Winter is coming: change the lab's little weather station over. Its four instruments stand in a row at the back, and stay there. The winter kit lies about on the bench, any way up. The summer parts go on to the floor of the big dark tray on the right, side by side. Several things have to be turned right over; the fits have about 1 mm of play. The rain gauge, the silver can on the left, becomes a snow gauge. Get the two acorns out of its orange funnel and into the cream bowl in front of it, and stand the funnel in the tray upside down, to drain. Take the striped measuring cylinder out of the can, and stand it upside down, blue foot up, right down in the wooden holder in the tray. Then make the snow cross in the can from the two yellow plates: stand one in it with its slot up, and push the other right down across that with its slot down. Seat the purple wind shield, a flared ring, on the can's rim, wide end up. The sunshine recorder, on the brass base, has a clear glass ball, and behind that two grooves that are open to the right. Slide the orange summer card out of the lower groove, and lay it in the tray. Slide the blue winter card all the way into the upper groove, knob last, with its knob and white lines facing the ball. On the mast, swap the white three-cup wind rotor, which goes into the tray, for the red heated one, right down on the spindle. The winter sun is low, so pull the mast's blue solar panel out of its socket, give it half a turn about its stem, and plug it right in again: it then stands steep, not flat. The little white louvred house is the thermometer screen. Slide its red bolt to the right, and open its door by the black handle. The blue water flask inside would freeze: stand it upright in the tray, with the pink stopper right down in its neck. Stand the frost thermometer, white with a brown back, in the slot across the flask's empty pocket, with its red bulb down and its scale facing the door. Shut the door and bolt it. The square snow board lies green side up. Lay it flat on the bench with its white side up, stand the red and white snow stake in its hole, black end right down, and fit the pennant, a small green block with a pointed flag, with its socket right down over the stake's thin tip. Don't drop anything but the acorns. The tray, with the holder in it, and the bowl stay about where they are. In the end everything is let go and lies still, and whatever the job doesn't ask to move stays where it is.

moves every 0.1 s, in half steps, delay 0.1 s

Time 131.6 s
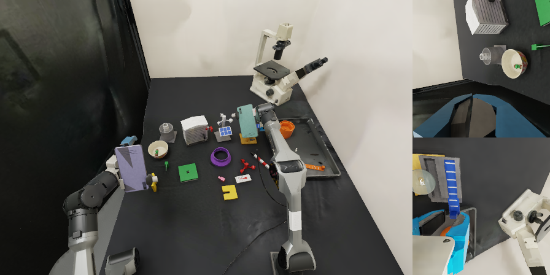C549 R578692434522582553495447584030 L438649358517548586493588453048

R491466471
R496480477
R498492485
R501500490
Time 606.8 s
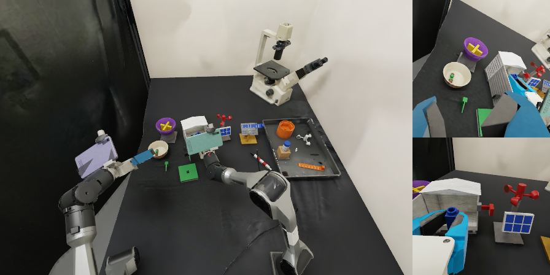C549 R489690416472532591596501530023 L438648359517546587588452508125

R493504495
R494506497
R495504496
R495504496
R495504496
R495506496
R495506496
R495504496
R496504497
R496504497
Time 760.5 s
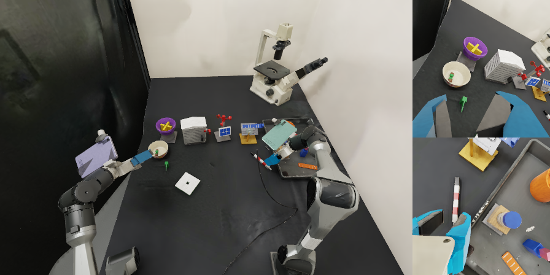C549 R578703383477592532579499561038 L438648359518546587587452508105

R498510488
R498510488
R496510489
R496510489
R496510489
R496510489
R496508489
R498508488
R498508488
R496508489
R491526491
R488538495
R489542497
R488540500
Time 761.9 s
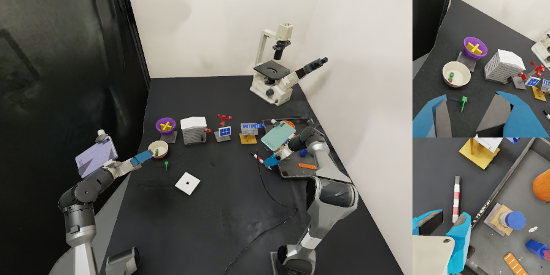C549 R578705383477592531579500561038 L438648359518546587587452508105

R489534501
R489530501
R491524500
R492524498
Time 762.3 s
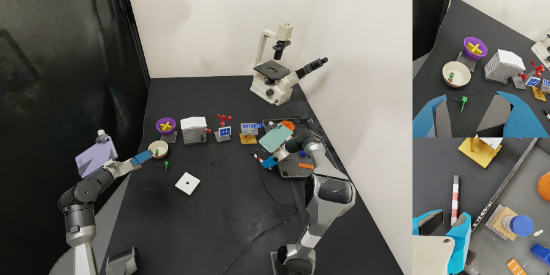C549 R576710384477592531580500561038 L438648359518546587587452508105

R492524498
R492524498
R493522495
R493522492
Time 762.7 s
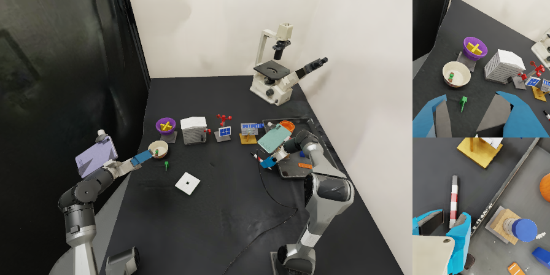C549 R576712385477592531580500561038 L438648359518546587587452508105

R495518491
R495516491
R496514493
R496512493
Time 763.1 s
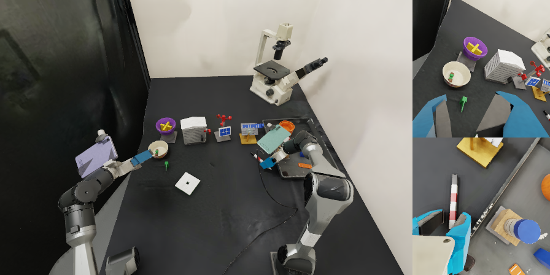C549 R575713385477592531580500561038 L438648359518546587587452508105

R495512491
R495510491
R495510491
R495510491
R497510490
R496508493
R497506495
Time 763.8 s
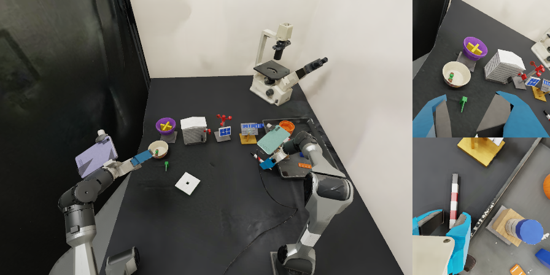C549 R575714384476592530579500561038 L438648359518546587587452508105

R498504497
R498504497
R498504497
R498504497
R498504497
R498504497
R498504497
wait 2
R499500498500498500492
R499500498500500500492
R499500498500500500485
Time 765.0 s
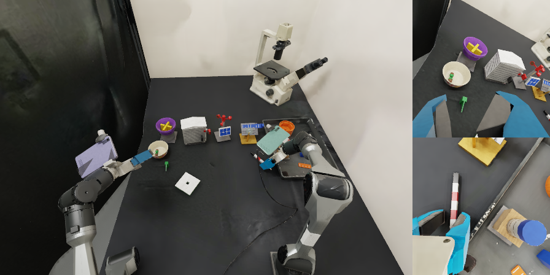C549 R575715384476593529579501561034 L438648359518546587587452508105

R500500500500500500485
R501498502500500500485
R501498502500500500488
R501498502500500500491
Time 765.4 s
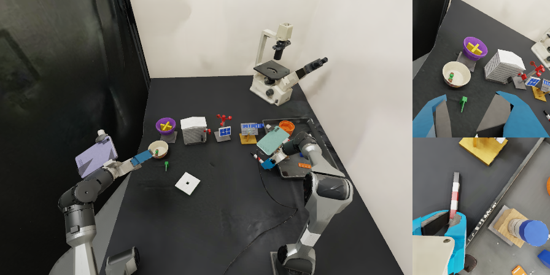C549 R575715384476593529579501562012 L438648359518546587587452508105

R501498502500500500492
R501498502500500500495
R501498502500500500495
hold
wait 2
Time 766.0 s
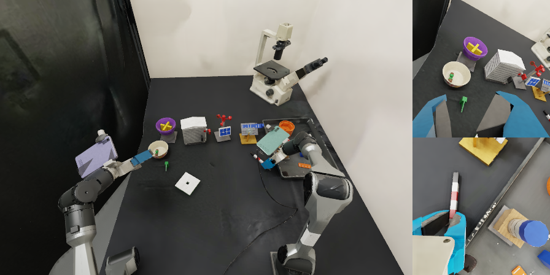C549 R575715384476593529579501562011 L438648359518546587587452508105

hold
R503488501
R503480501
R503472501
R504466500
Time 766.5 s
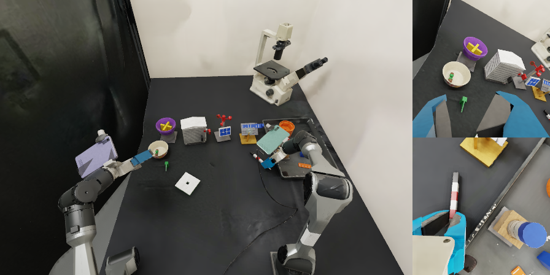C549 R574714384475593529578502562011 L438648359518546587587452508105

R503460498
R504454500
R504462500
R505474502
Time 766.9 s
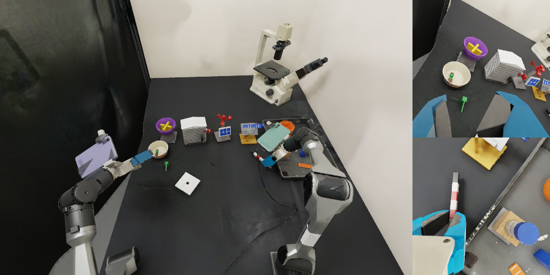C549 R574710384475593528578503562011 L438648359518546587587452508105

R504484500
R504488500
R505488502
R505488502
R505488502
R505488502
R505488502
R504488500
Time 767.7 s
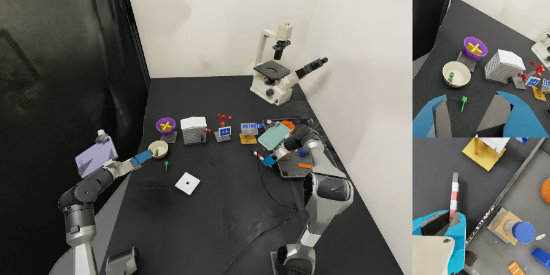C549 R574708384475593528578502562011 L438648359518546587587452508105

R503492501
R502496499
hold
hold
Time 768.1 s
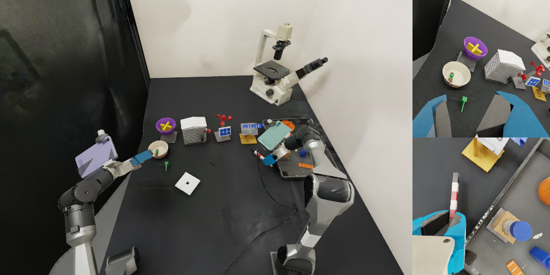C549 R575707384476593529578501562011 L438648359518546587587452508105

R494486497504496495490
R485476494505490493490
R474474489507480484490
R463478486510472481490
R457486485511466475490
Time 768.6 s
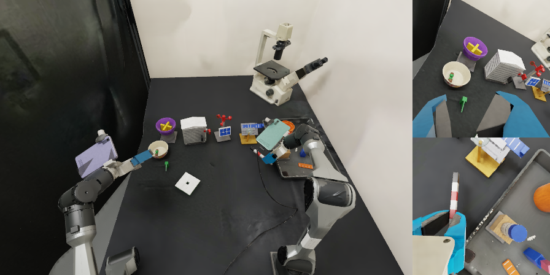C549 R574703384478593531576496565011 L438648359518546587587452508105

R459490488515462473490
R462492494516462471490
R464492497517460472490
R465492499518460471490
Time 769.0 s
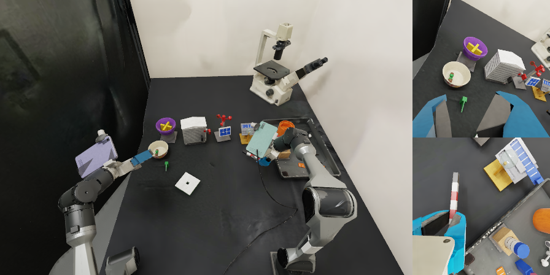C549 R565701380485593533557481580011 L438648359518546587587452508105

R464492502519460473490
R463490502519458473490
R463490502519458473490
R463488502520458475490
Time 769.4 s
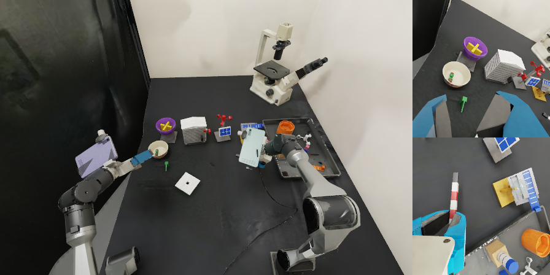C549 R558699379489592538535467588011 L438648359518546587587452508105

R462488505520458475490
R460486506522458474490
R458486507523458476490
R458486507523456476490
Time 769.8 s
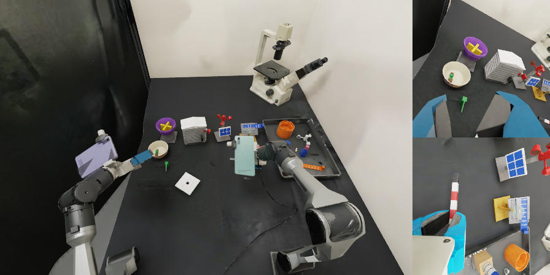C549 R553698378491589544513457589011 L438648359518546587587452508105

R457484505523456476490
R456484506524456477490
R454482507524456477490
R452482508524456477490
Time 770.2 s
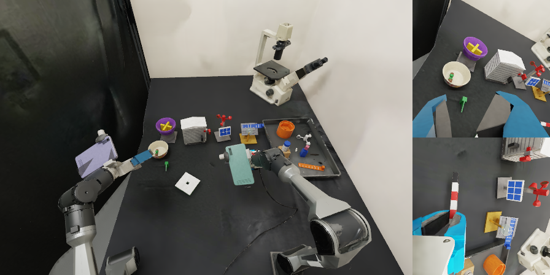C549 R545695378490585552483447583011 L438648359518546587587452508105

R451480507526456477490
R451480507526456477490
R448480506527456478490
R447480507527456478490
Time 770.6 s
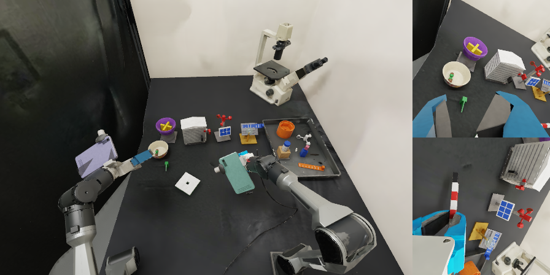C549 R538693377487580559459442570011 L438648359518546587587452508105

R446478505527456478490
R443476504527456478490
R442476502530456479490
R441476501530456479490
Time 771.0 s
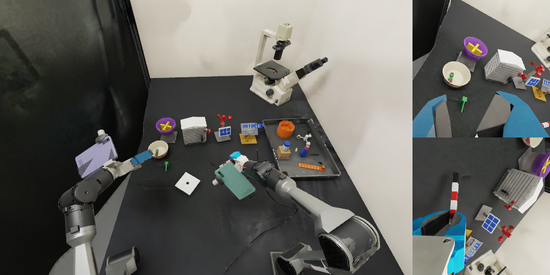C549 R530691377481574564438440551011 L438648359518546587587452508105

R441476501530456479490
R438474500530456479490
R437474498531456481490
R434472496532458480490
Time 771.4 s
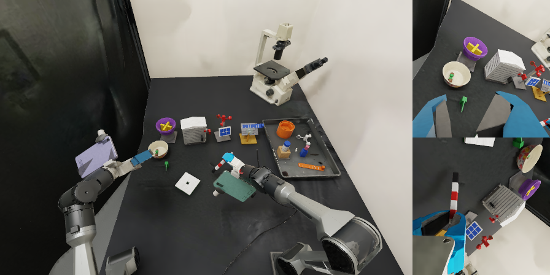C549 R522689377474568569423443527011 L438648359518546587587452508105

R433472494532458480490
R432472492531458483490
R432474489531458483490
R430478486531458483490
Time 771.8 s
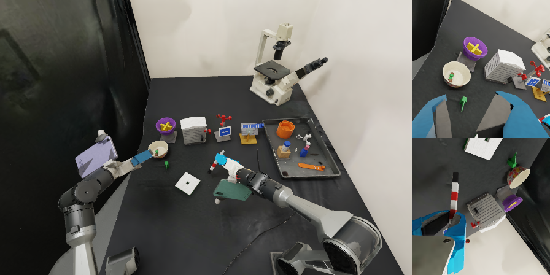C549 R514685376466560572414450501011 L438648359518546587587452508105

R429478482531456483490
R428480481531456483490
R426484477531456483490
R425490473531456483490
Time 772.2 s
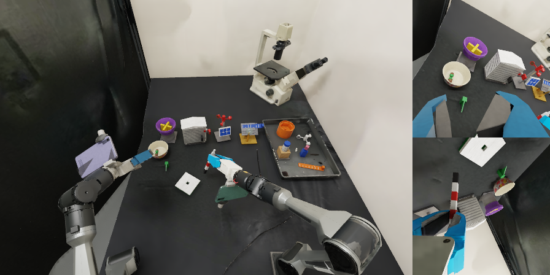C549 R504681375455552573412460475011 L438648359518546587587452508105

R424494469531456483490
R425496464532456484490
R426496461531458485490
R427496458532458487490
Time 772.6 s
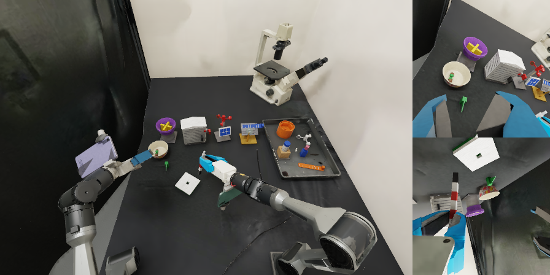C549 R494680371444546569417474450011 L438648359518546587587452508105

R427498456532456487490
R430504452530456488490
R436508451526460490490
R454508462519470494490
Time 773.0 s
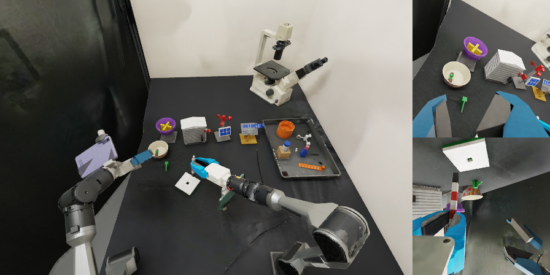C549 R484679365433540562429490430011 L438648359518546587587452508105

R464512468515476494490
R468514472511480496490
R472516474511482496490
R477518479508484498490
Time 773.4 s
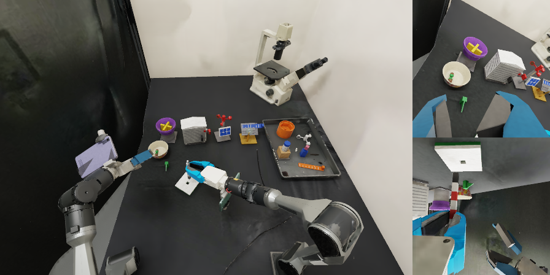C549 R479681361427538557438499422011 L438648359518546587587452508105

R481518483504488500490
R486520487503492501490
R491518489502494499490
R494518494
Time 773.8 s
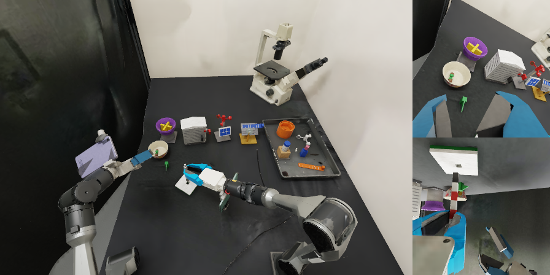C549 R476683359425538554443502418011 L438648359518546587587452508105

R495518496
R495514496
R495508496
R495502496
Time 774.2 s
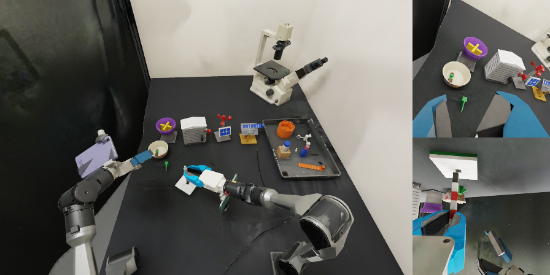C549 R476686359425539553443503418011 L438648359518546587587452508105

R495500496
R495502496
R495500496
R495502496
R495502496
R495502496
R495502496
R495502496
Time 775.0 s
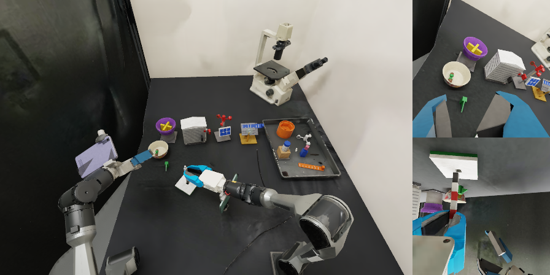C549 R476686359425538553443503418011 L438648359518546587587452508105

R496500497
hold
hold
hold
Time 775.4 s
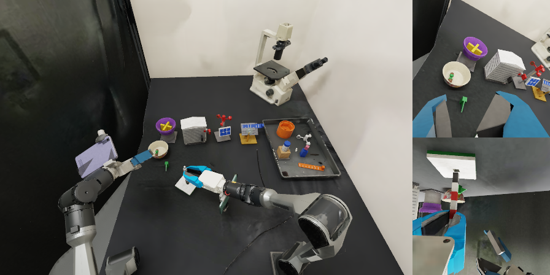C549 R476686358424538553444502417011 L438648359518546587587452508105

hold
R501500502498498501490
R501502502498496501490
R501502502498494501490
R497500499499492498490
R496496497500494500490
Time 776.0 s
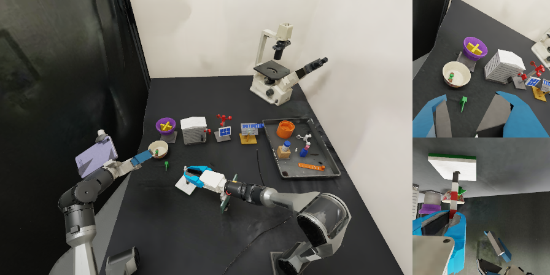C549 R476687358423538551445501416011 L438648359518546587587452508105

R496492500500494500490
R497492502
R497492504
R495492503
